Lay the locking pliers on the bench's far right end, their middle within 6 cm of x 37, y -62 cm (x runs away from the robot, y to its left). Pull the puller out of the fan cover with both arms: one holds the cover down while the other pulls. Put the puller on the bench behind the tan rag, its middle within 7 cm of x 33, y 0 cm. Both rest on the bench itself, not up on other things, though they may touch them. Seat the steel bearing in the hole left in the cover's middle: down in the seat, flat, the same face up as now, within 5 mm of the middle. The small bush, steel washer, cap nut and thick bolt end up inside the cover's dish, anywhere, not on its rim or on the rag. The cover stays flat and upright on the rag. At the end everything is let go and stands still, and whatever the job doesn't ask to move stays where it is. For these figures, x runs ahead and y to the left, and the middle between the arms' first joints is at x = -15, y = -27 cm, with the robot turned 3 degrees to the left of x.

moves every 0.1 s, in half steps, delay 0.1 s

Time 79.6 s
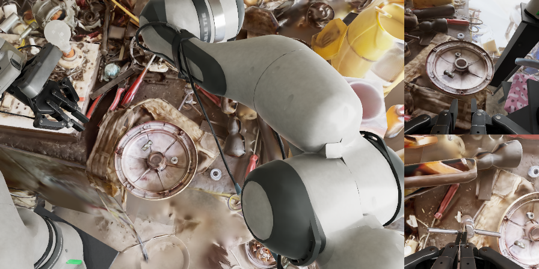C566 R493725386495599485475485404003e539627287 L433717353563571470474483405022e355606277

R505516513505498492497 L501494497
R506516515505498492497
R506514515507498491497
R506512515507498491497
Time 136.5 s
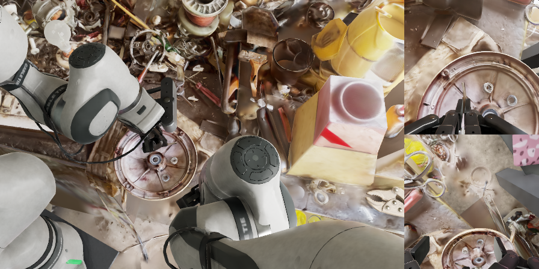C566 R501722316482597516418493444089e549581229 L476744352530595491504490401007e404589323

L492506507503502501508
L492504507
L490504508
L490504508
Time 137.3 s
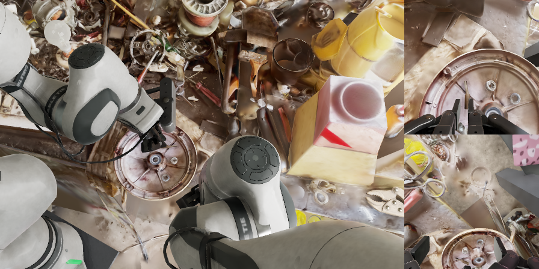C566 R501722316482597516418493444089e549581229 L475745353530595492503491401015e405589324

hold
hold
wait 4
L493462503
L484424508
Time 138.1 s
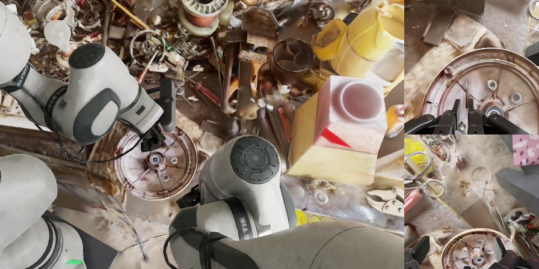C566 R501722316482597516418493444089e549581229 L475745354529595492503491400015e405588322

L452406521e391478385
L414402533e366488370
L394408541497498503540e360500370
L390414543498496501540e361512378
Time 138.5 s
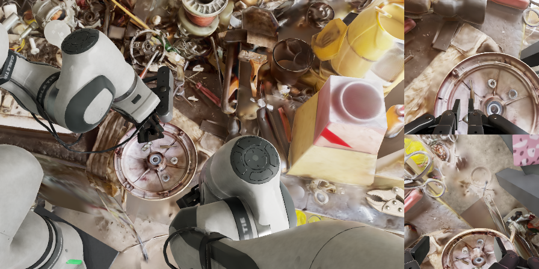C566 R501722316482597516418493444089e549581229 L472736357529595492501491400016e397586314

L403420542497496497540e368520392
L434436530498496494540
L458450518500500494540
L469462508499502498540
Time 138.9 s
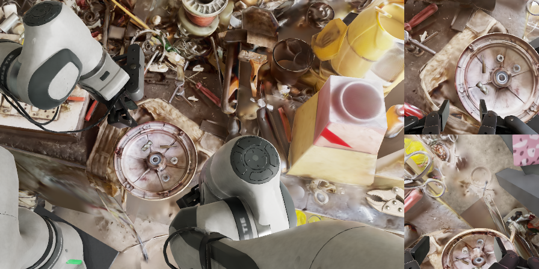C566 R501722316482597516418493444089e549581229 L459727363529595492505491401050e384587301

L470470505498504501535
L469474508499504503525
L469478508501504502516
L469480508501502502506
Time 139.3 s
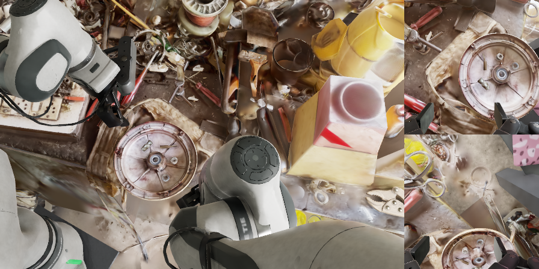C566 R501722316482597516418493444089e549581229 L456723365531595492504490401086e378588297

L470482505
L469482503
L471482503
L473484502
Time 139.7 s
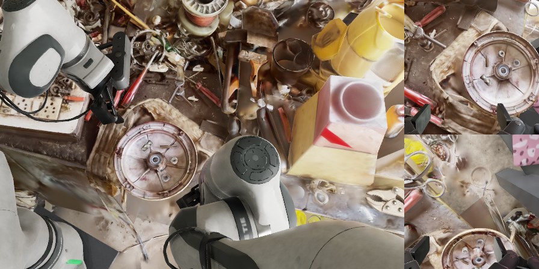C566 R501722316482597516418493444089e549581229 L453722366531595492504491401090e377589295

L478486500
L482490498e475512484
L484492498e478512487
L484492498
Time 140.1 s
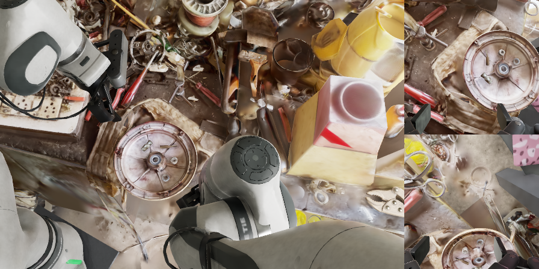C566 R501722316482597516418493444089e549581229 L452721367531595492504491400090e375590294

L484494498
L487494499
L493496498
L497496499
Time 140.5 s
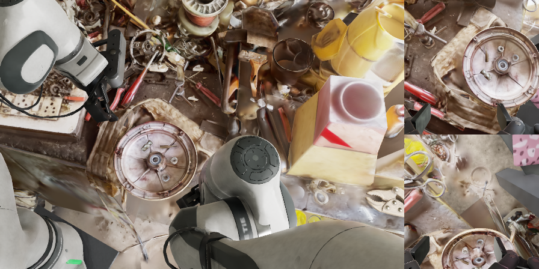C566 R501722316482597516418493444089e549581229 L451720367530595492503491400090e374591293

hold
hold
hold
hold
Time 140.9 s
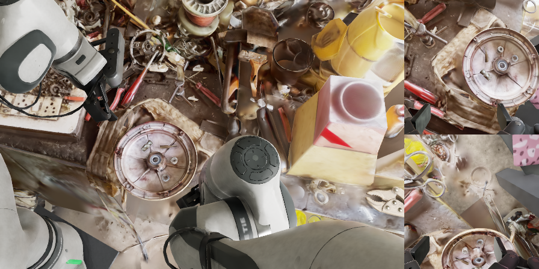C566 R501722316482597515418493444089e549581229 L450720367530595492504491401090e372591292

hold
hold
hold
hold
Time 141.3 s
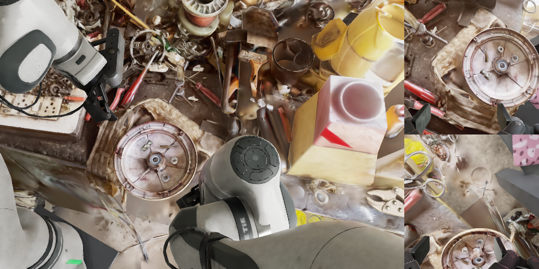C566 R501722316482597515418493444089e549581229 L450720367530595492504491401090e372591292

hold
hold
hold
hold
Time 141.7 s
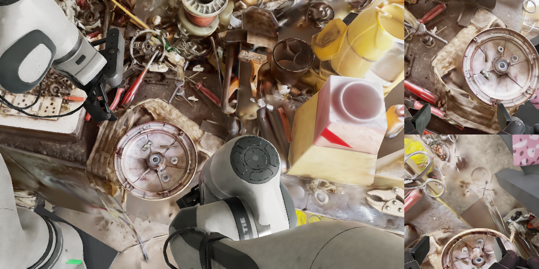C566 R501722316482597515418493444089e549581229 L450720367530595492504491401090e372591292

hold
hold
hold
hold
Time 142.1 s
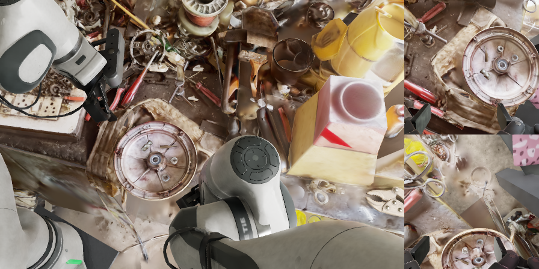C566 R501722316482597515418493444089e549581229 L450720367530595492504490401090e372591292

done
